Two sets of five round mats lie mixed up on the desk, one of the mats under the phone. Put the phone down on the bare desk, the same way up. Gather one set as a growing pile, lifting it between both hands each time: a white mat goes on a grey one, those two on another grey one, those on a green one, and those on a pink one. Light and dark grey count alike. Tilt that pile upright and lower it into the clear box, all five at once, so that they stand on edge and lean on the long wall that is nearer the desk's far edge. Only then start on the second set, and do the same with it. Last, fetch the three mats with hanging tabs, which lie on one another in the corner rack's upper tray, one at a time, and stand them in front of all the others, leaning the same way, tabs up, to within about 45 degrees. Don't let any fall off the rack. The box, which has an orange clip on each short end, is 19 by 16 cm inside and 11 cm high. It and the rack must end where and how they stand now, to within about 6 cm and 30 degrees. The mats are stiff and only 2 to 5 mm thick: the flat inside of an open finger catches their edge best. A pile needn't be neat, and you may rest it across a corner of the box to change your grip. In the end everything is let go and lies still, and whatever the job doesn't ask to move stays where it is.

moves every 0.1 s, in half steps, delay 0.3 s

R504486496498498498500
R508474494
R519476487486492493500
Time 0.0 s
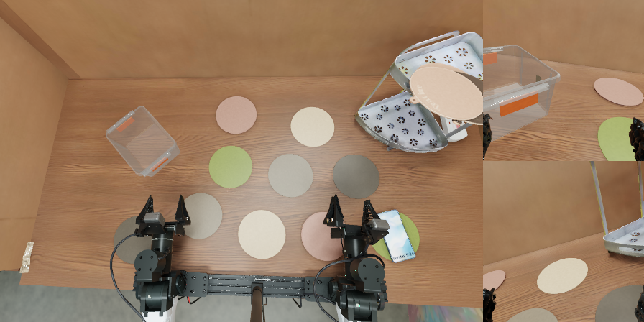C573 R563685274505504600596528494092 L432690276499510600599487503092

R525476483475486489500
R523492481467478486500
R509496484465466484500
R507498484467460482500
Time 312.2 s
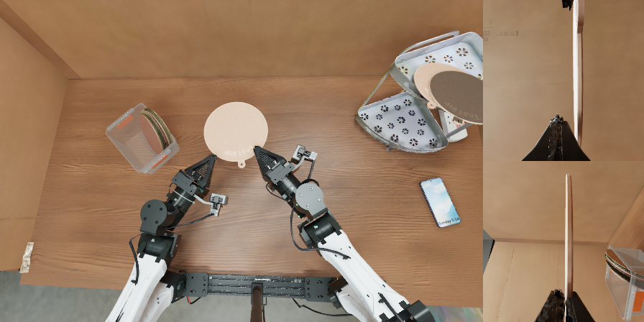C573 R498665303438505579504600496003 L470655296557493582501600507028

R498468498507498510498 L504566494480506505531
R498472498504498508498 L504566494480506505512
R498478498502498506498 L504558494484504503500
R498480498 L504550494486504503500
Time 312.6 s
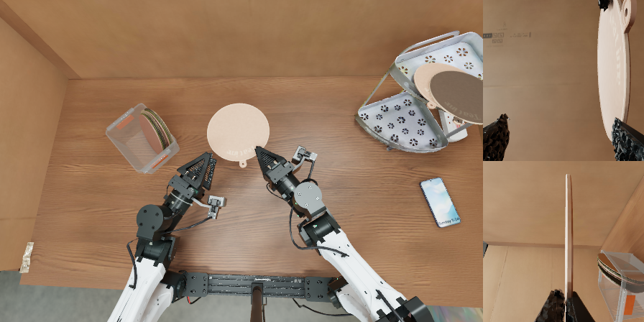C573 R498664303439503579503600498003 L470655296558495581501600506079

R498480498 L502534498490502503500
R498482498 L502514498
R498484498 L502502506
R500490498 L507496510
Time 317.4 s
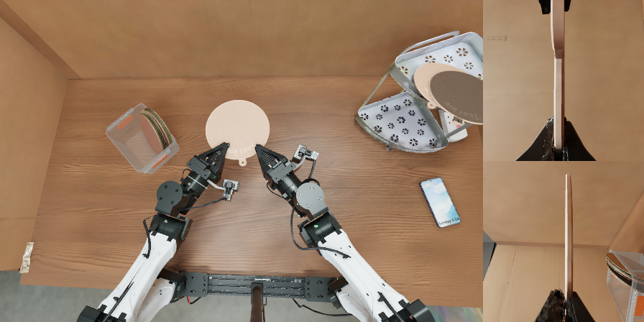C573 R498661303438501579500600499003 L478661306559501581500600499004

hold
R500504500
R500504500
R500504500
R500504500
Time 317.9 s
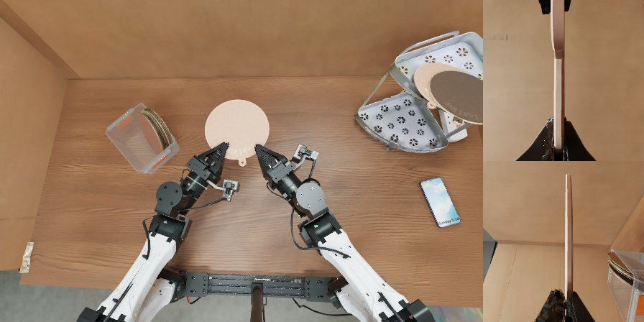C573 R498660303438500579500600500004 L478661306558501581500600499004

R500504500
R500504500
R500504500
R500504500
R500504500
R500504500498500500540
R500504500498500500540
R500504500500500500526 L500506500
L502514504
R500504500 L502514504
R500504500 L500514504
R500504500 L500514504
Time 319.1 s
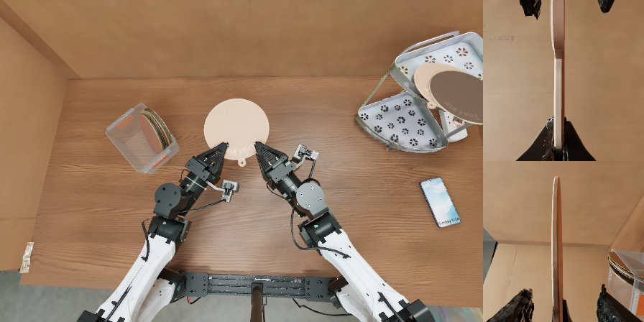C573 R498660303438500579500600499043 L478659305559499581500600501004

R519494475 L502514504
R535482450504500502500 L500512502
R577476446504508500500 L498486502
R606468457502512498500 L498464500504500498497
R621464476502516496500 L489446519495492490497
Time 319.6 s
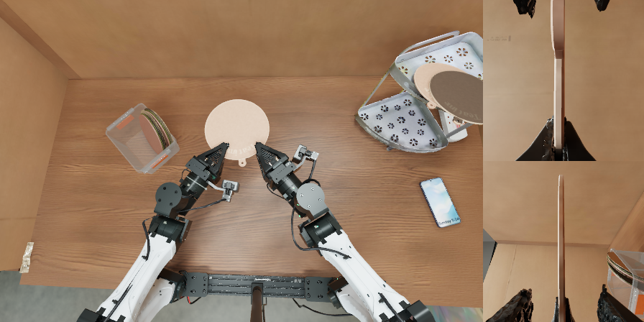C573 R500661301438501579500600499043 L478660306559500581500600500004

R615454484504514496500 L482428535491484482497
R613460486500514492505 L469422550485474473497
R615462486497514490505 L455426558480466465497
R615448486502514492505 L443446563474458461497
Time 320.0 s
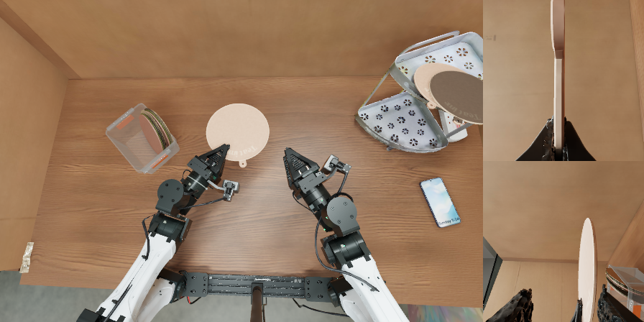C573 R522655298451502587501600498043 L479663307558509581499600490004

R613440486504514492500 L439456563472456459497
R610452494498512494500 L435458559476454459497
R608462502494512494500 L433456558478452457497
R606462507494512496504 L431458554480450457497
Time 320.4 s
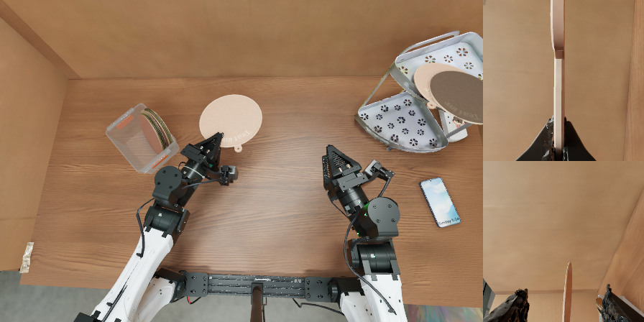C573 R546654298467511594503599489050 L473660314547516587514596475004

R607462509496512496500 L431460552480448457497
R609454508498512498500 L426460548484446459497
R611452510498510498500 L426460546486444459497
R613454510498510500505 L424460542490444458497
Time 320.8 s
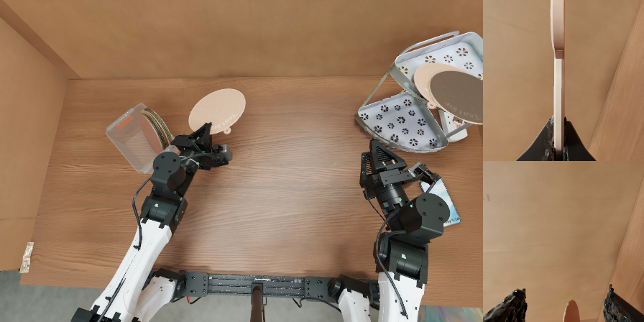C573 R569650299482518597500598482053 L465661321531526592535586464004

R613458510498510500505 L422462538492442460497
R613458508500510500500 L420464534494440460497
R615458508500510500500 L420464532496440462497
R612460504500510500500 L417462528498438462497
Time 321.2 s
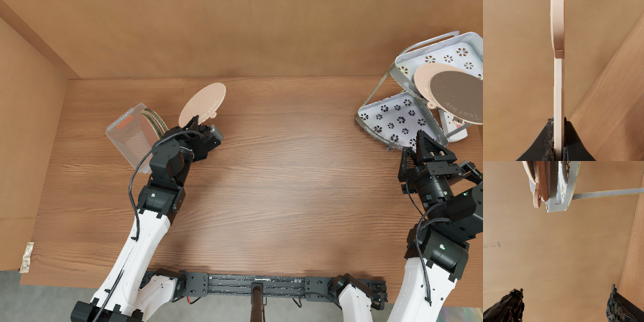C573 R592645302494522597495597478057 L456662326512535593557574464004

R612462500502510500500 L417462524500436464497
R584466498502506500500 L415460520504434466497
R556472495 L415462516508434466497
R520490499502496500500 L413462513510432469497
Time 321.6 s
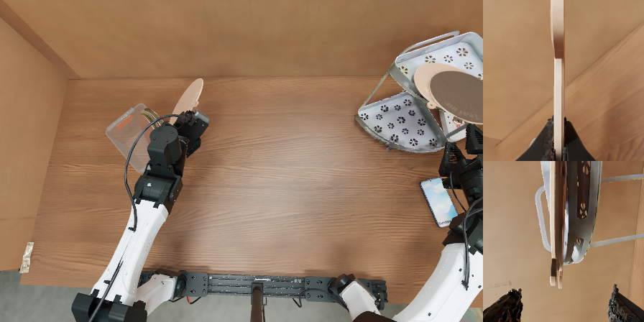C573 R615641303505524597490597477057 L446664329493544589575561475004

R504504500502494500500 L414464508513432471497
R494506502500492500500 L414462504515432473497
R494506502500494500500 L412462501517430475497
R494508500 L412462497521428477497
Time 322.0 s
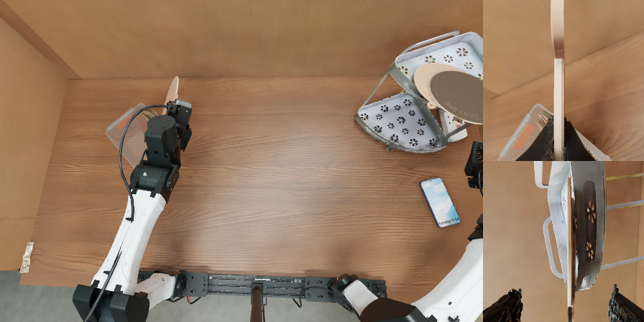C573 R623640302508524597488597477057 L435665330474550582586550497004

R494506500 L414462494523428481497
R494506500 L415466490525428485497
R494506500 L413468486527428487497
R496506500 L423506488521436489497
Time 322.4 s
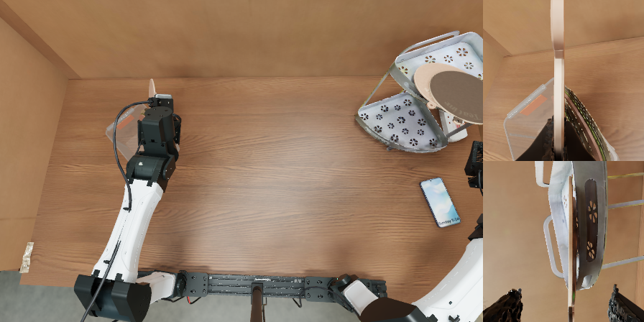C573 R623640302508524597488597477057 L424667329456554572588541523004

R496506500 L433538489513446489497
R498506500 L448562495497456484497
R500504500 L456576496481464477497
L470590506489472483497
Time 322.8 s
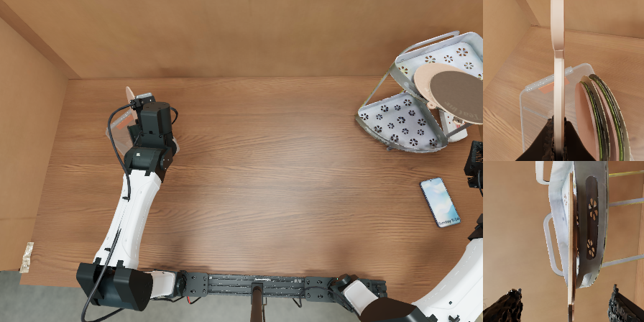C573 R622640302506524597489597477057 L415671328441555559580534549004

L483596515505480488497
L495584510508488494498
L496586496498492498498
L496562500498494500498
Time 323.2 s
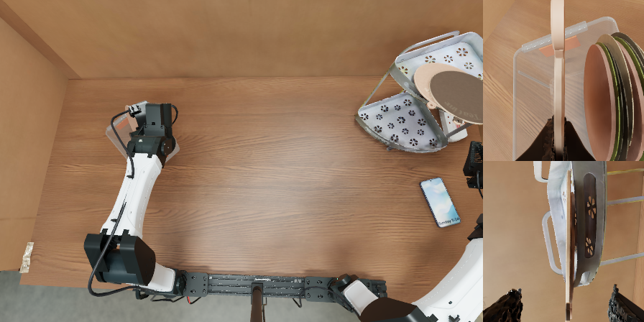C573 R622640302506524597489597477057 L410690328440566545576531556004

L496540502502494502497
L496526500502494502497
L496522498500494502497
L494518496500494502497
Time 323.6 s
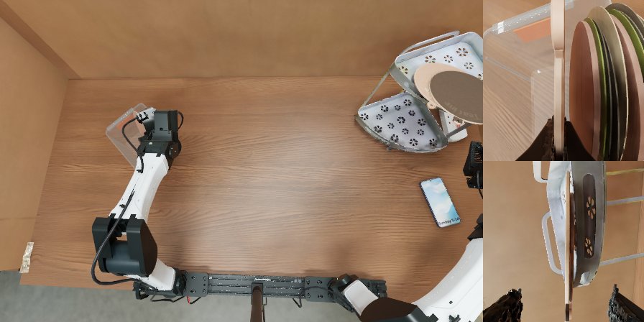C573 R622641302506524597489597477057 L411701328441568544577531556004

L494512498502494504497
L494508498502494504497
L492504498500494504497
L492504496500494504497
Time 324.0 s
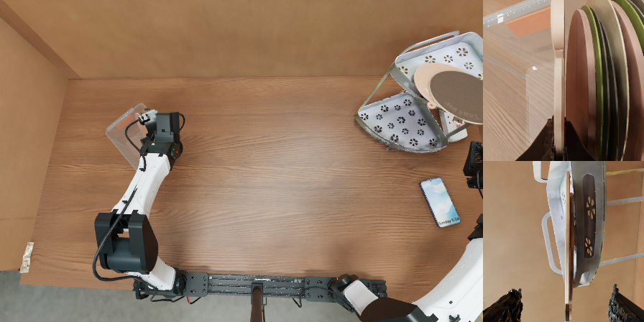C573 R622641302506524597489597477057 L411703328441568543576531557004

L492502498502494504497
L492502498502494504497
L494500498500494504497
L494500496
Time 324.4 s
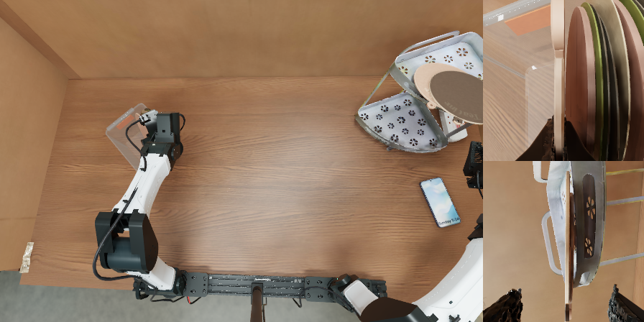C573 R622641302506524597489597477057 L411704328440568543576531557004

L496496498
L496496498
L498496500
L500496502
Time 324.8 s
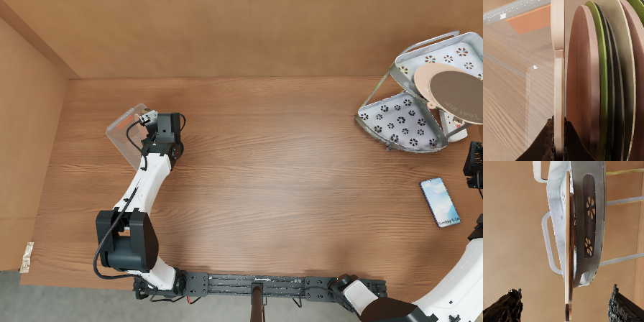C573 R622641302506524597489597477057 L410704328439567542574531559004

L500496502
L500496504
L500496504
R500496508 L500496504502502500514
